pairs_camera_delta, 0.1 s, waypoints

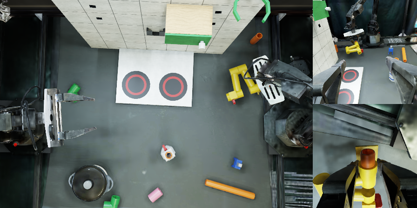R 358 -59 887, 25 13 96, 28 94 -19, 28. L -171 27 684, 100 -8 -1, 8 99 -6, 68. Camera 949, -1 -9 -100

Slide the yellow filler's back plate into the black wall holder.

R: position x=-85 y=-23 z=-54 rotation rx=+17.3 ry=+9.4 rz=-17.5 grip=-28 | L: position x=+0 y=+0 z=+0 rotation rx=+0.1 ry=+0.1 rz=+0.0
